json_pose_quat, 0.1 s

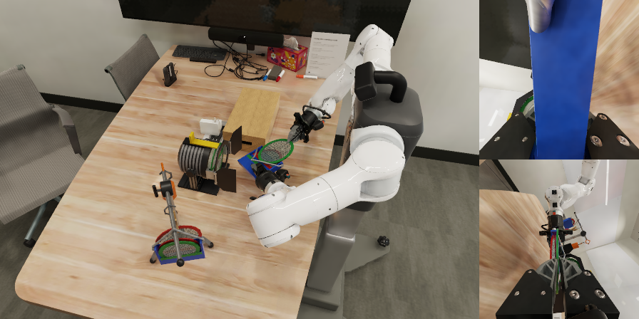R 251 -173 165, 39 91 -16, 42 -2 91, 4. L 363 -35 113, 63 -73 -27, -37 4 -93, 21. Camera 182 810 1042, 19 -67 -71, -96 -27 0
{"right": {"position": [0.251, -0.173, 0.165], "rotation": [0.002, 0.300, 0.699, 0.649], "gripper": 0.004}, "left": {"position": [0.363, -0.035, 0.113], "rotation": [0.136, -0.371, 0.707, -0.587], "gripper": 0.021}}

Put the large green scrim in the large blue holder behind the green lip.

{"right": {"position": [0.258, -0.165, 0.154], "rotation": [0.011, 0.301, 0.693, 0.655], "gripper": 0.000}, "left": {"gripper": 0.000}}
